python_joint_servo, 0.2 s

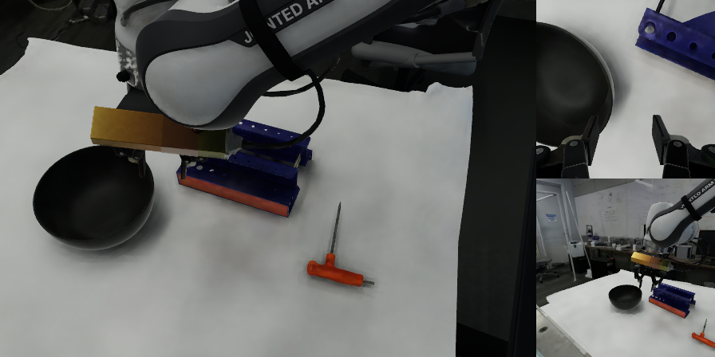R joints 22 23 -15 -105 11 136 66, 668 111 119, 14 7 -99, -89 -42 -15, 51. Camera 372 440 622, 25 -57 -78, -92 -39 0
arm.servo_j([0.386, 0.405, -0.258, -1.837, 0.194, 2.371, 1.150])
arm.gripper.move(0.051)

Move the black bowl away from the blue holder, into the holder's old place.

arm.servo_j([0.413, 0.452, -0.272, -1.791, 0.186, 2.378, 1.259])
arm.gripper.move(0.052)
